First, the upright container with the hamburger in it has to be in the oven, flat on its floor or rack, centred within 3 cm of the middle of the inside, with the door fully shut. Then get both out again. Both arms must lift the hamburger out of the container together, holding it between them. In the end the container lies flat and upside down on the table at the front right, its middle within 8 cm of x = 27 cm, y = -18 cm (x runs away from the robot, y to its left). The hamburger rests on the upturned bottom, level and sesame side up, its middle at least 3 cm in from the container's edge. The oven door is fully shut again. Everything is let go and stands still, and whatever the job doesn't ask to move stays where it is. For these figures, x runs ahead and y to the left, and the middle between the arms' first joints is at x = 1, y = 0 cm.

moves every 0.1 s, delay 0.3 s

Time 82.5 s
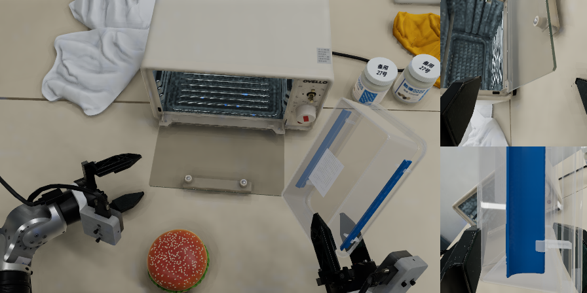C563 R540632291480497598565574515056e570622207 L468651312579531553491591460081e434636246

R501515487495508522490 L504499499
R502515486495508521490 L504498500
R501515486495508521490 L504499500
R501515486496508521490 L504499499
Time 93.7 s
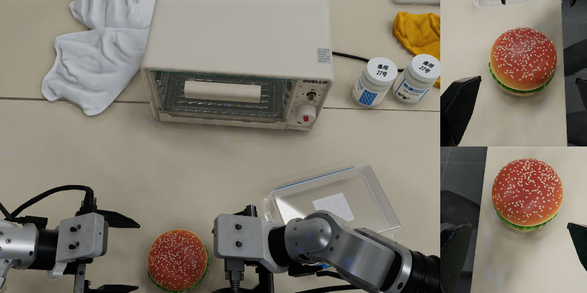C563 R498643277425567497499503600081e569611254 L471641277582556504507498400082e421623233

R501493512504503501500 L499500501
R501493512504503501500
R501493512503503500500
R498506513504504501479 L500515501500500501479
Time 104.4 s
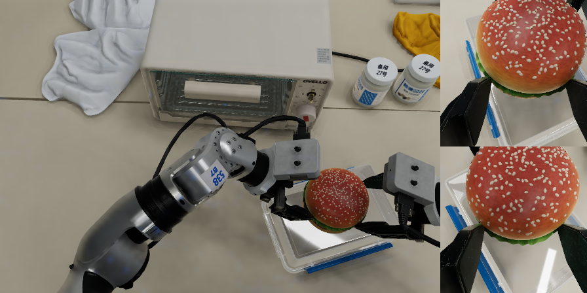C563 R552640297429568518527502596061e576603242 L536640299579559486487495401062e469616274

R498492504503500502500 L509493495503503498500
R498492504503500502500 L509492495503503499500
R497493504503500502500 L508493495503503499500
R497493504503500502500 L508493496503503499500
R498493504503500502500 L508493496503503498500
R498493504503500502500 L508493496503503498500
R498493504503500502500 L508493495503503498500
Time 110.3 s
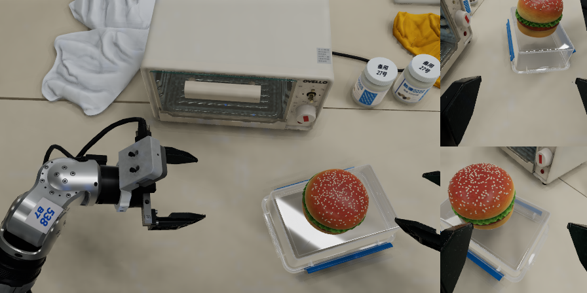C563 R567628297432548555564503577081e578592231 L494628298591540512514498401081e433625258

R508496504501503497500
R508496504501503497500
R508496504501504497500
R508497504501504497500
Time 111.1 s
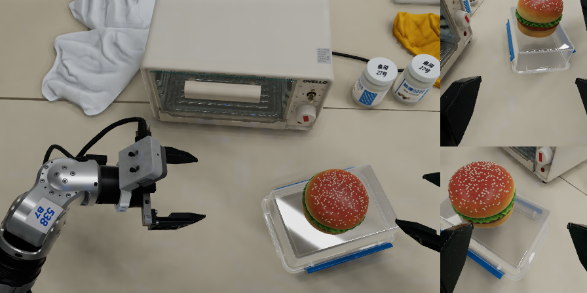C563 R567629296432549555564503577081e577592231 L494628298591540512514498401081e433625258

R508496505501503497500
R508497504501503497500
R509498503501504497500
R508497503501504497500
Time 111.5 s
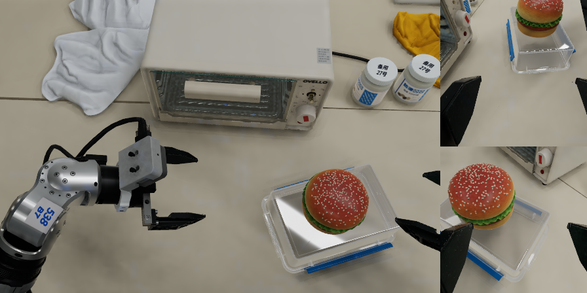C563 R567628297432548555564503577081e577592231 L494628298591540512514498401081e433625258

R507495504502503498500
R507494505502503497500
R508495505502503497500
R509496504501504497500
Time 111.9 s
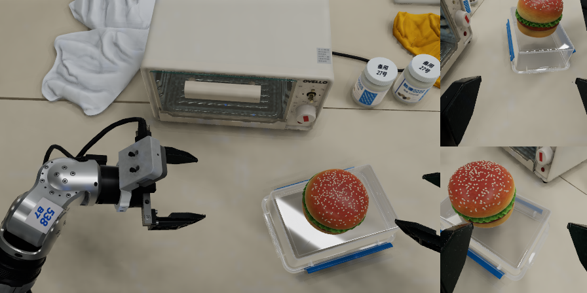C563 R567629296432549555564503577081e577592231 L494628298591540512514498401081e433625258

R509496504501504497500
R508496504501504497500
R508495505502503497500
R507495505502503497500
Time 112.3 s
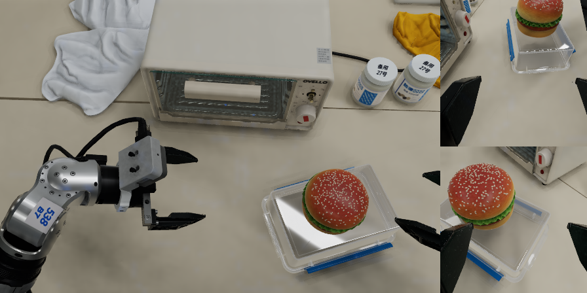C563 R567629296432548555564503577081e577592231 L494628298591540512514498401081e433625258

R508496505502503497500
R509497504501503497500
R508497504501503497500
R508497503501504497500
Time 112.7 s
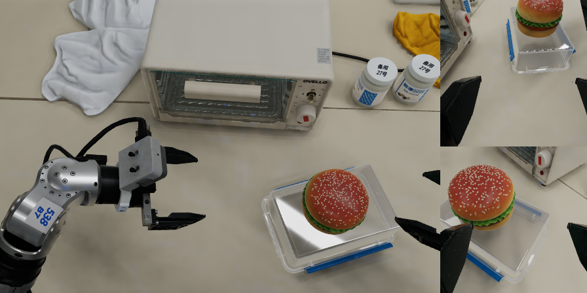C563 R567628297432548555564503577081e577592231 L494628298591540512514498401081e433625258

R508497503501503497500
R507495504502503497500
R508495505502503497500
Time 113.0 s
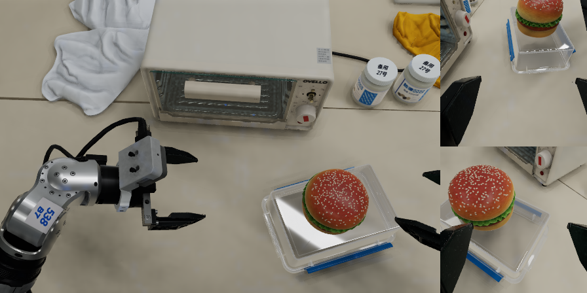C563 R567628297431547555564503577081e578592231 L494628298591540512514498401081e433625258

done
